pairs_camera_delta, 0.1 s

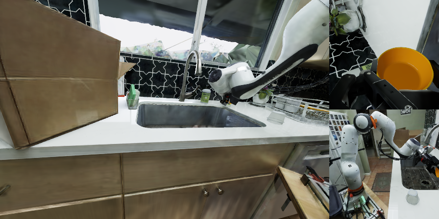R 485 -76 740, 69 27 67, -53 83 20, 75. Camera 460, 10 -94 -33

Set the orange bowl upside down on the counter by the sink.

position x=+47 y=-16 z=-9 rotation rx=+18.7 ry=+13.6 rz=+15.2 grip=-40
